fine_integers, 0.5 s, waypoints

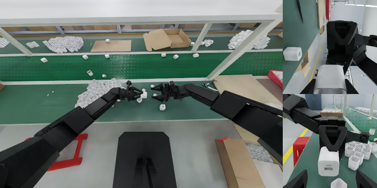R 476 -50 160, -1 100 0, 100 1 1, 59. L 478 26 142, 0 -100 -4, 1 -4 100, 34. Base. Camera 216 24 593, 50 0 -86, 0 -100 -1
47554,-4958,16035,-12031,-12210,-12040,5896,47808,2558,14210,16120,55,-106,3415,0,0,0

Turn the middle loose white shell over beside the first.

47693,-5194,15864,-12075,-12166,-12089,5978,48120,2526,15142,15805,65,13,2807,0,0,-4
